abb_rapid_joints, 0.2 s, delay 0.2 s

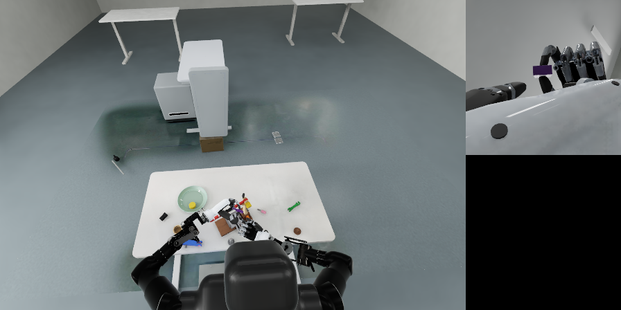R joints 35 -31 12 95 34 23 8, 359 -22 270, 51 40 76, 39 68 -62, 40, tips -27 113 187, -32 175 207, -38 125 157, -59 130 148, -79 136 140. L joints -38 29 -40 -92 64 -6 -10, 382 -2 309, -32 -94 -10, 92 -33 22, 11, tips 10 122 196, 12 168 202, 23 127 151, 45 133 146, 66 138 140. Camera -45 34 1238, 65 -2 -76, -5 -100 -2
T_ROB_R: MoveAbsJ [35.5,-31.1,12.0,94.5,33.7,23.0,8.4], vmax, fine, tool0;
T_ROB_R: g_MoveTo 39.6;
T_ROB_R: Set_thumb [-26.8,113.1,187.3];
T_ROB_R: Set_index [-31.6,174.9,207.0];
T_ROB_R: Set_middle [-38.2,124.8,157.0];
T_ROB_R: Set_ring [-58.6,130.3,148.2];
T_ROB_R: Set_little [-78.9,136.4,140.3];
T_ROB_L: MoveAbsJ [-37.7,29.0,-40.3,-92.0,63.8,-5.9,-10.0], vmax, fine, tool0;
T_ROB_L: g_MoveTo 10.8;
T_ROB_L: Set_thumb [9.9,122.3,195.6];
T_ROB_L: Set_index [12.4,167.8,201.9];
T_ROB_L: Set_middle [22.9,127.2,150.8];
T_ROB_L: Set_ring [44.6,132.9,145.6];
T_ROB_L: Set_little [65.9,137.6,140.2];

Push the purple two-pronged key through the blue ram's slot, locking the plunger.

T_ROB_R: MoveAbsJ [37.3,-30.2,12.7,94.7,33.0,20.8,9.2], vmax, fine, tool0;
T_ROB_R: g_MoveTo 44.5;
T_ROB_R: Set_thumb [-26.7,113.6,187.0];
T_ROB_R: Set_index [-31.6,174.1,207.0];
T_ROB_L: MoveAbsJ [-37.6,29.0,-40.3,-92.0,63.8,-5.9,-10.0], vmax, fine, tool0;
T_ROB_L: g_MoveTo 0.0;
T_ROB_L: Set_thumb [9.9,122.0,195.7];
T_ROB_L: Set_index [12.4,167.9,201.9];
